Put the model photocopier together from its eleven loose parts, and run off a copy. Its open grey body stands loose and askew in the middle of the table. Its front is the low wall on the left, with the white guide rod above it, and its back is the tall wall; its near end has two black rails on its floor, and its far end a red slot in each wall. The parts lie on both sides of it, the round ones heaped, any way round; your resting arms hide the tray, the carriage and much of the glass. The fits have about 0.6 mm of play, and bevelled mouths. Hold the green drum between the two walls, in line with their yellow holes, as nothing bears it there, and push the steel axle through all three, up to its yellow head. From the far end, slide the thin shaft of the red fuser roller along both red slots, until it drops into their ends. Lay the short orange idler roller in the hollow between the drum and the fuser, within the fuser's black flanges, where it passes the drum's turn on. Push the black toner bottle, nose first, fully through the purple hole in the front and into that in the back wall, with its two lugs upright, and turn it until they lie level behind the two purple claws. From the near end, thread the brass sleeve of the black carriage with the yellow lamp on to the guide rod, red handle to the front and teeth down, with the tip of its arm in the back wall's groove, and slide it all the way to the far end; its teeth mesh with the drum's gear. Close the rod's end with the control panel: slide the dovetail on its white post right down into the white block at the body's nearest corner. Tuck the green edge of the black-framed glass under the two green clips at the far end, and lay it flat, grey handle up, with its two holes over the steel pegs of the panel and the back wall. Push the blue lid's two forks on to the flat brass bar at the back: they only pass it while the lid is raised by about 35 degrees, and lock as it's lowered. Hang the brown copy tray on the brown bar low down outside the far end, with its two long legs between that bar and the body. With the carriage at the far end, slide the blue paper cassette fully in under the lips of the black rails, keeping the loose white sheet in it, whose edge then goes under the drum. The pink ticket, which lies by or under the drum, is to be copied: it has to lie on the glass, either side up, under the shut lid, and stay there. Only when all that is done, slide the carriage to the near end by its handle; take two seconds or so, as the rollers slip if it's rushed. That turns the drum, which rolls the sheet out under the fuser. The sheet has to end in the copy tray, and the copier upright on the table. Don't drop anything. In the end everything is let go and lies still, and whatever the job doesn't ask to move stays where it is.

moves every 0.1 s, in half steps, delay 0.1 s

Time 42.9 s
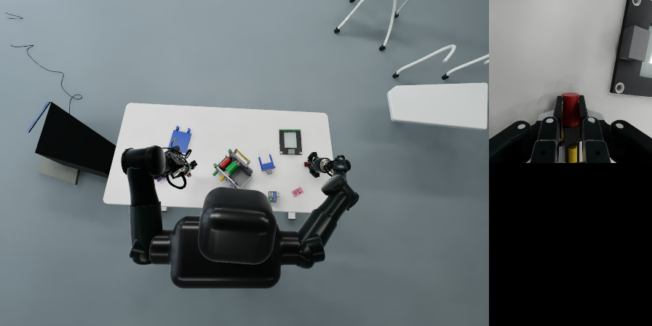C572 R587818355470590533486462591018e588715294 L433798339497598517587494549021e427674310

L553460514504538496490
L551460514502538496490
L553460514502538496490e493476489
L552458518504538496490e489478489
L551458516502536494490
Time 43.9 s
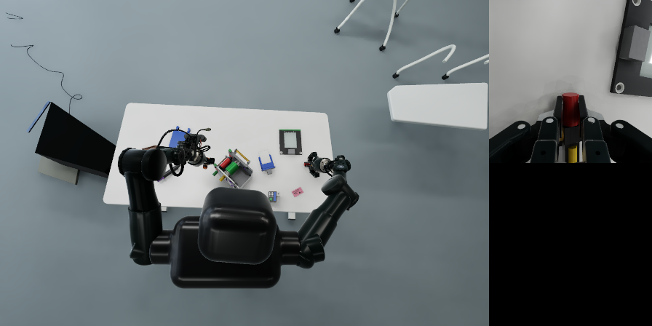C572 R587818355470590533486462591017e588715294 L458781344516598514598486484021e430663305

L553484516500536494490e491516511
L551488514500534494490
L551490512500536494490
L551494510498538496490
L551496512498538496490
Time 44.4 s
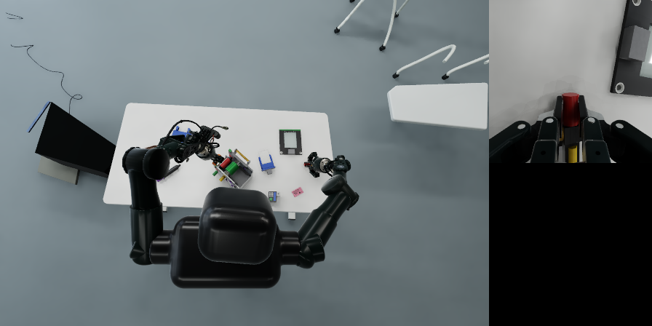C572 R587818355470590533486462591017e588715294 L472777347524597505584482448021e432668307

L543518511498528496490e504548520
L529536506498518496490e498554522
L514532499498508498490
L508528499
L504526502
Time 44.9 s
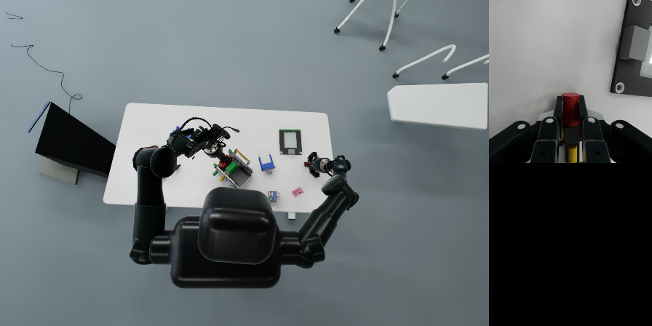C572 R587818355470590533486462591017e588715294 L480781348527596499572479434021e434677311

L502526500e489528509
L500520502500502500490e485526507
L502514500
L500514502
L500514502
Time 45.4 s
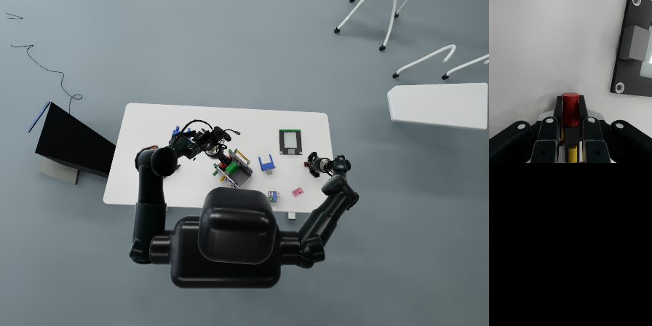C572 R587818355470590533485462591017e588715294 L480787348526596498571479433021e433683312

L502514502
L502512500
L500506500e488512503
Le486510503
hold
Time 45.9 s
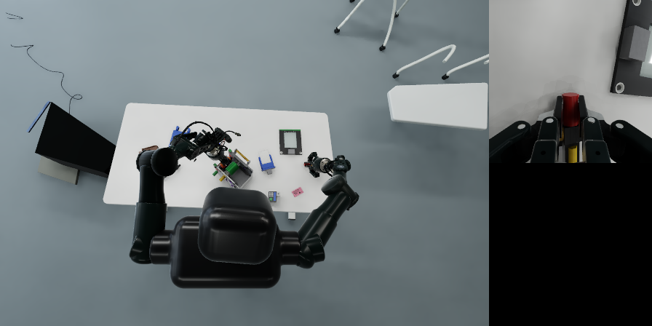C572 R587818355470590533485462591017e588715294 L481790348526596499571480432021e432685313

hold
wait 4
L502508504
L504516506
L504520502
L502518498
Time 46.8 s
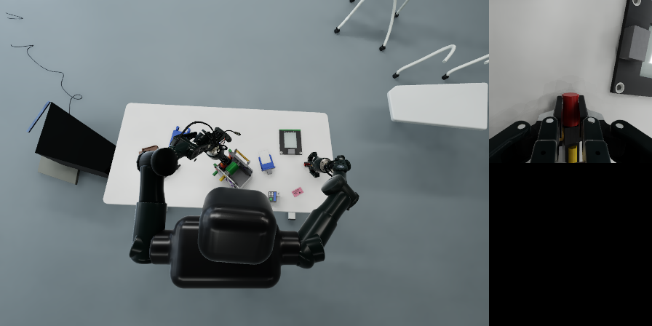C572 R587818355470590533485462591017e588715294 L481791349527596499571479433021e432688313

L500516498
L502514500e490520503
L502516500e488522503
L502514500
L500508500
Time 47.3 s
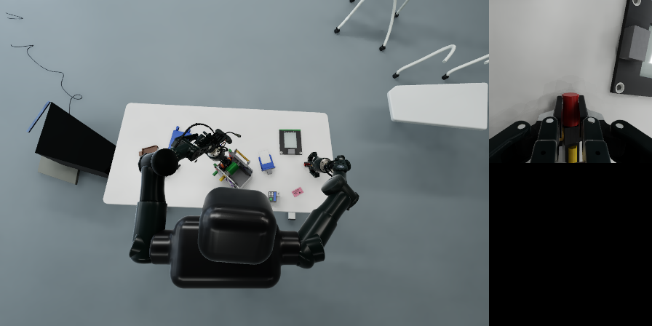C572 R587818355470590533485462591017e588715294 L481795349527596499571479433021e431692314

L502502498
hold
hold
hold
hold
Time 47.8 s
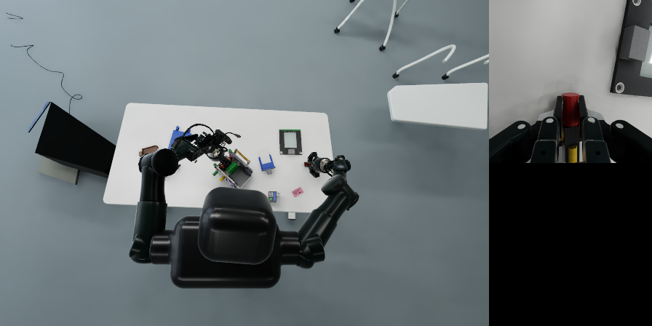C572 R587818355470590533485462591017e589714294 L481796349527596498571479433021e431692314

R498476500 L502500500500500500514
R496450498 L502500500500500500509
R473444494502492500490 L494474500500500500507
R452454482504484500490 L488448499
R455468484502488502490 L486452505
R455472484502488502490 L486456505502498500512
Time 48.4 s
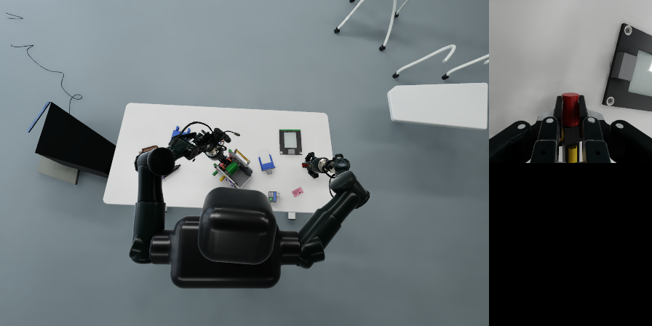C572 R581810351469590530478463590017e592702294 L480790349527596498571479433029e429688313

R446474478502482500490 L486452499502498500512
R436472473500482502490 L484446501502500500507
R436472475502484502490 L476462500504500498500
R436472473502482502490 L466480497506498498500
R435472471500482502490e507476489 L459490495506496500500
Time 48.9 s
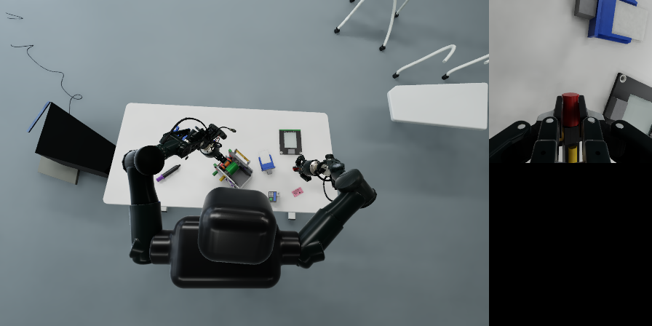C572 R567804343465590525465462586017e593693293 L476780348528596501571479433041e423679311

R438474473500484502490e507478489 L445498492510496497500
R436474473502486502490 L431506490512496497500
R435474471502486500490 L421510486512496497500
R459480485502492502490 L453506492506496498500
R461482485500492502490 L453510490506496498500
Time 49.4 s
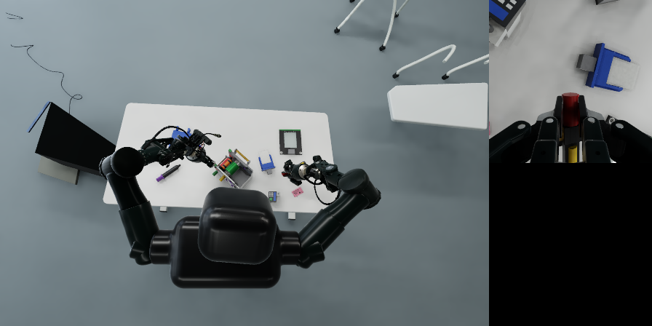C572 R552799336462590520454462580017e593687291 L462780346531595510572484433041e409675306

R448478478500488500490 L439516489510496497500
R431474470502484502490 L422520484510494497500e429510468
R457482484502490502490 L453512490506496498500e452510478
R458482483500492502490 L455516488506494496500
R448478478500492500490 L443520489510496495500
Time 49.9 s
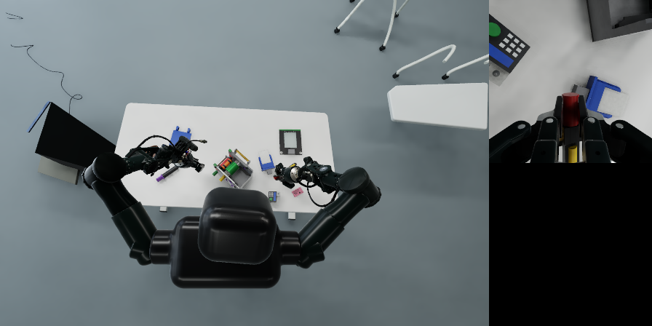C572 R542795330460590517447462576017e591684292 L450783344534592519573487433041e397676301

R431474470500488502490 L426528482508494497500
R458484481502492502490e498498502 L455518488
R458484481502492500490e498500502 L457520486504496498500
R448482474500492500490 L445524486510498495500
R433476465498490502490 L426532482510496497500
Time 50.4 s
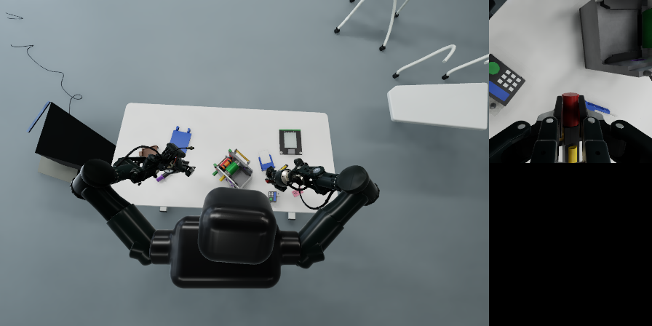C572 R531791325460590515442462572017e590682293 L439787342536590526574490433041e389678296

R460484481500494502490 L453520486504496498500
R460484481500492502490 L453520488504496498500
R450482476502492500490 L443524489510496497500
R435478469500490500490 L424534480508494497500
R460486481 L453522486
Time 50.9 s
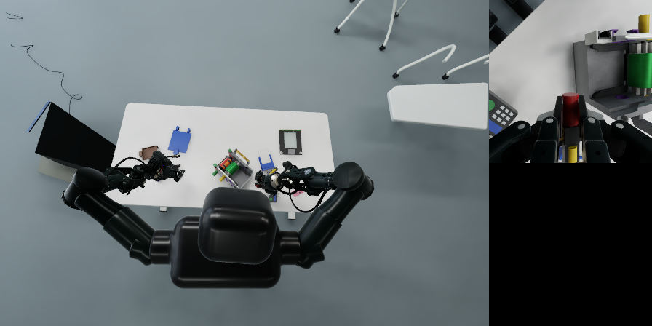C572 R517786318459590512437463568017e585681296 L424793339539585535575493434041e382683290

R462500483 L451522486504496500500
R454508478502496500490 L443524487510496497500
R441510465500492502490 L424534480510494497500
R462506477498494502490 L453522484
R464510481 L452524482504496500500
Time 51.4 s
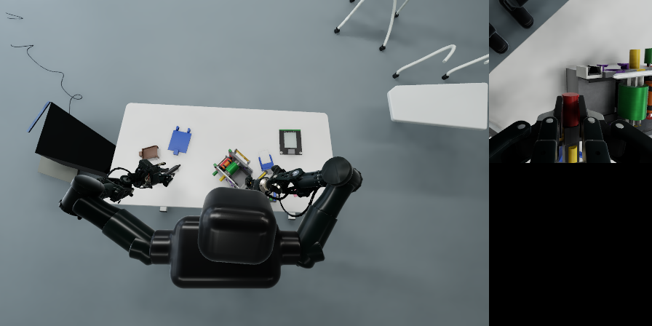C572 R507786312458590511434462565017e577682302 L411798337540581543577496436041e377688286

R457516484500496500490 L443524487510498497500
R452518478 L430532480508496499500
R467512485e481526514 L455522484
R476508498e489520509 L465520487502498498500e486526479
R479508508 L467516493506498498500e486530477
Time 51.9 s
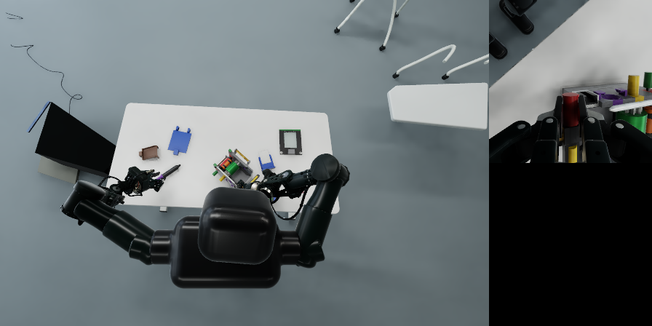C572 R498790309458590509433462564017e571687306 L399803334541577549578498437041e375695283

R479506508 L459518485504496500500
R480504506 L471514486
R484502505 L477512492502498500500
R488502505 L483510493
R488502503 L485510493502500500500e492518481
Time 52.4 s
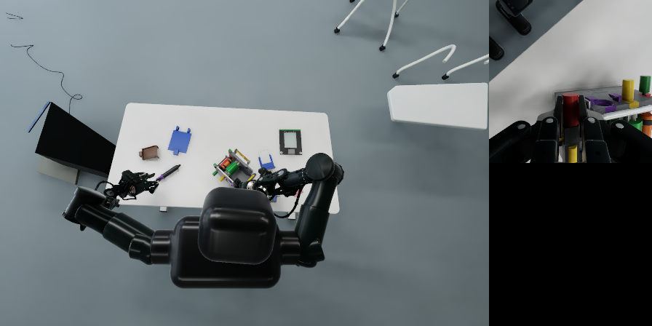C572 R494791311458590509433462564017e568689307 L392806333541574553579499439041e373700279

R488502503500498502490 L486508495e490518477
R488502503 L479510490
R490502503 L481510492500498500500
R492500501 L490506497
R494498500 L498504496
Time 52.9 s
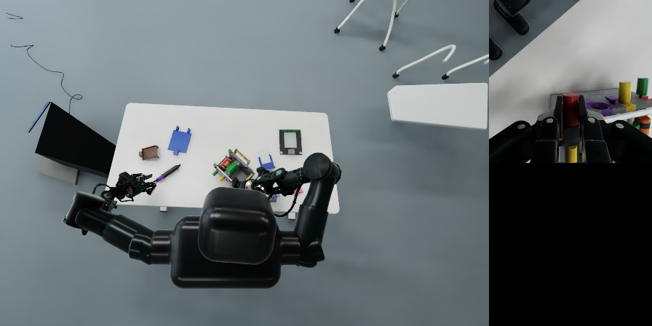C572 R493792312458590509432462563017e566690308 L389807332542573554579500439041e372703277

R496498498
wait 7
R495504506
R487506513498498500490
R485504515
R485502515
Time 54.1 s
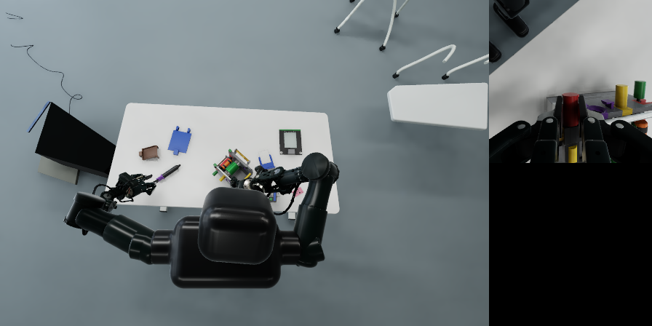C572 R490792313457590508432462563017e565691308 L389807332542573554579500439041e372703276

R487502515
R487500515498500502490
R487500515498500502508
R485502515
R485500515
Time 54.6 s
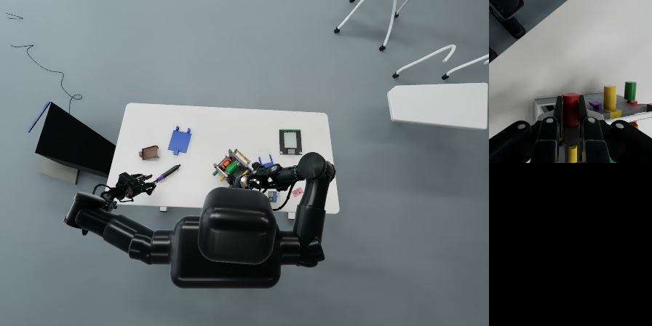C572 R487793317456590507432462563018e562692309 L389807332542573554579500439041e372703276

R485500515
R483500517498500500514
R482500520
R480500522500500500496
R478500524502500500488
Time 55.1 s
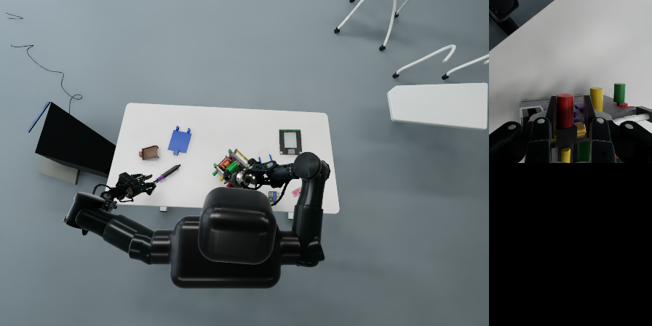C572 R483793320456590506432463563030e559693310 L389807332542573554579500439041e372703276

R474500528502500502491
R474500528e486518503
R476500526e484518503
R476500526
R476500526
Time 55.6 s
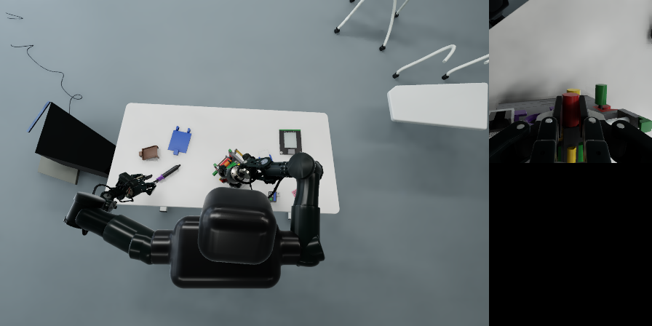C572 R476793327456589506432462563019e553696311 L389807332542573554579500439041e372703276

R476500526
R476500524
R478500522
R483500515
R487500513
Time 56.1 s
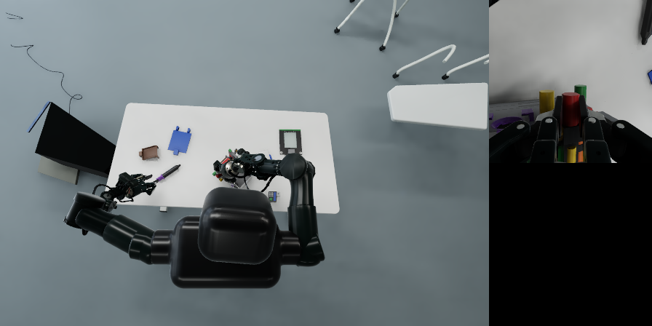C572 R470793332456589506432462563019e548698311 L389807332542573554579500439041e372703276

R489502511
R489500513
R493500509
R493500511
R491500511
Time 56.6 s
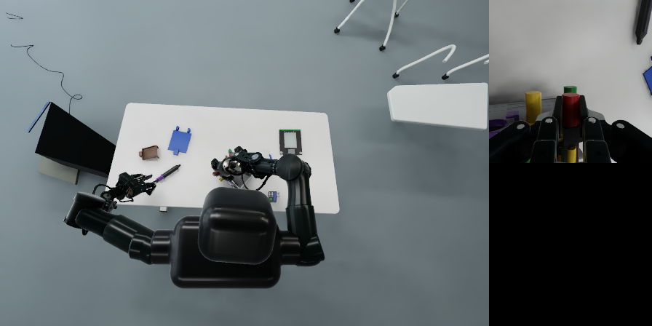C572 R468793334456589506432462563019e545699311 L389807332542573554579500439041e372703276

R493500509
R496500504
hold
hold
hold
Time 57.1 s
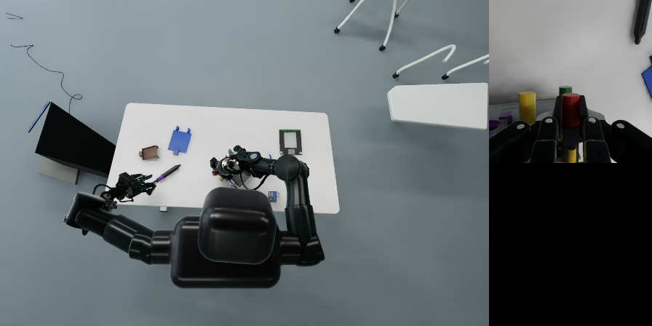C572 R467793335456590506432462563019e544699311 L389807332542573554579500439041e373704277

hold
R500500502500500500505 L504522504
R500500502500500500505 L507542507
R514472501 L515544507
R528446496 L513538507
R522458502 L508522505e503528488
R529466506502494496521 L506516503e499524484
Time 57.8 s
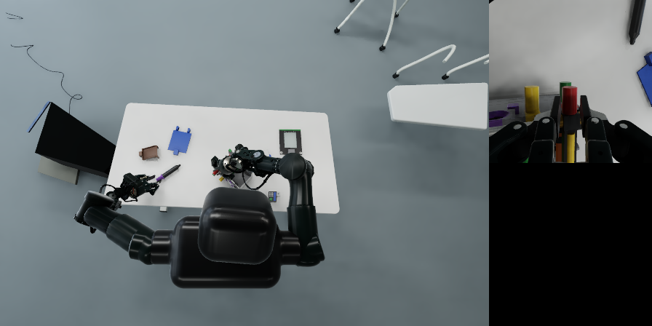C572 R469787335455589506432462563023e547695311 L390816333542573554579500438041e375712278

R540462503502486494521 L498518502
R559472511503480490512 L502514500500500500460
R573492512503474486500e509458493 L504506502500500498460
R551500510501484490500e498466494 L500500504500498498473
R549496514505484492500 L500500502500498500475
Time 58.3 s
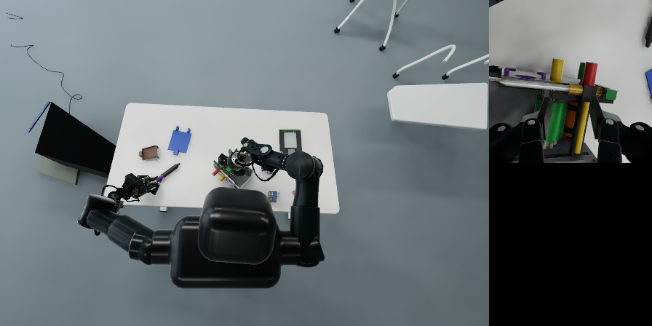C572 R481782336461592500421467551043e551687310 L390819334542573554579500439025e375716277

R565496511505474488500 L502500500500500500476
R555496510503482490500 L502500500500500500476e495504484
R553494512503482490500e493468493 Le495504482
R569494508505476488500e491462489 L494498500
R553492514505482490500
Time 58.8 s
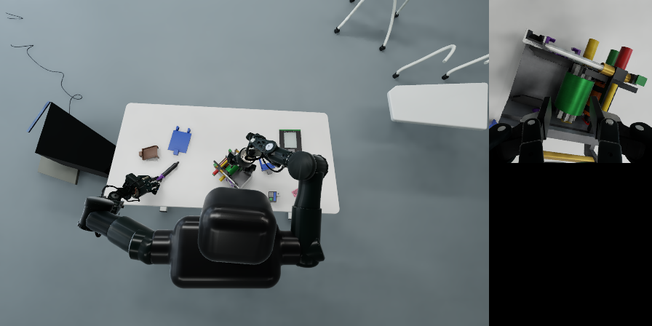C572 R494781337469595496410472533043e553682308 L391819334542573554579499439023e375716275

R553494510505482490500
R569496510507476485500
R553494508503482490500e493474491
R551500508505482490500e489478493
R567506511509474485500
